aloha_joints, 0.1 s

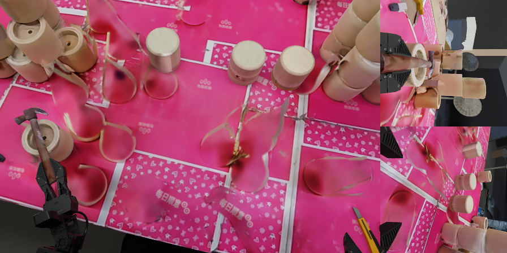R joints 43 -7 -61 -140 -14 39 69, 267 -440 234, 75 33 -58, 39 -92 -2, 108. L joints 42 23 2 -100 22 -34 37, 312 472 131, 82 57 -7, 57 -82 0, 25. Camera 214 5 1021, 31 5 -95, 14 -99 0
[0.729, 0.398, 0.042, -1.749, 0.382, -0.596, 0.645, 0.23, 0.746, -0.125, -1.067, -2.440, -0.246, 0.676, 1.204, 1.00]

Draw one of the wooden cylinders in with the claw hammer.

[0.792, 0.423, 0.069, -1.882, 0.390, -0.526, 0.681, 0.00, 0.746, -0.125, -1.067, -2.440, -0.246, 0.676, 1.204, 1.00]
